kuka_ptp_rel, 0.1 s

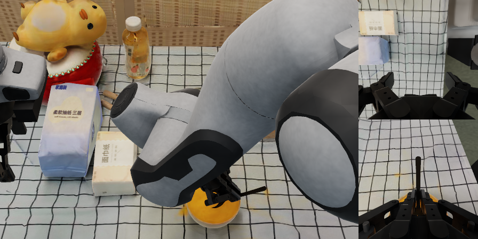R joints 16 11 16 -140 -36 119 110, 369 -133 90, -7 -60 -80, -99 11 0, 8. L joints -1 -41 -1 -154 -1 113 44, 328 239 300, -1 0 -100, -100 1 1, 85. Camera -92 -12 884, 64 -2 -77, -3 -100 0

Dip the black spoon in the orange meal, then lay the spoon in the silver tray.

R: PTP_REL {A1 -0.63, A2 -2.03, A3 -0.03, A4 -0.71, A5 1.37, A6 0.75, A7 -1.96}
R: GRIP(0.0)
